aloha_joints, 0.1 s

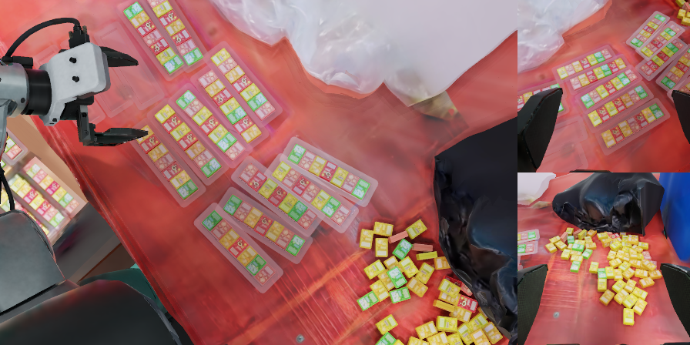R joints 46 -16 12 -47 4 1 5, 165 -139 171, 93 18 -32, 19 -98 2, 82. L joints 17 19 59 -38 -4 44 -78, 155 286 172, 76 -29 -58, -35 -94 1, 82. Camera 165 7 933, 10 17 -98, 87 -50 0
[0.303, 0.339, 1.027, -0.669, -0.062, 0.764, -1.358, 1.00, 0.801, -0.278, 0.208, -0.815, 0.063, 0.010, 0.096, 1.00]

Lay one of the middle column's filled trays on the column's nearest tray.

[0.308, 0.364, 0.982, -0.669, -0.034, 0.752, -1.352, 0.51, 0.801, -0.278, 0.208, -0.815, 0.063, 0.010, 0.096, 1.00]
